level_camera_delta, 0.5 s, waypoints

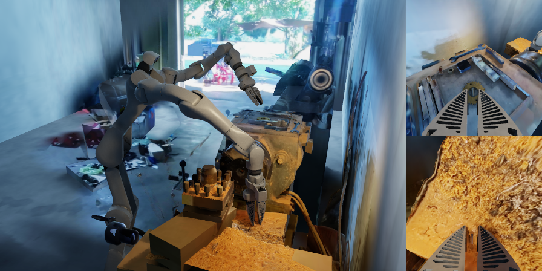R 240 926 1392, 7 100 -5, -98 5 -20, 24. L 317 524 1981, 43 70 -57, -79 -1 -62, 21. Base. Camera 905, 0 34 94, 100 0 0

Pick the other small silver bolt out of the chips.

R502501501500500500480 L500500500500500500501 B500500500
